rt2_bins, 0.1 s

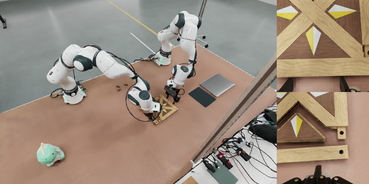R 560 -77 49, -2 22 -98, 100 9 0, 1. L 485 206 9, 2 -24 -97, -100 -10 0, 80. Camera 1061 -512 1104, -56 36 -75, 53 85 1

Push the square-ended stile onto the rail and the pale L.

0 126 127 128 128 128 128 254 128 128 128 128 128 128 28
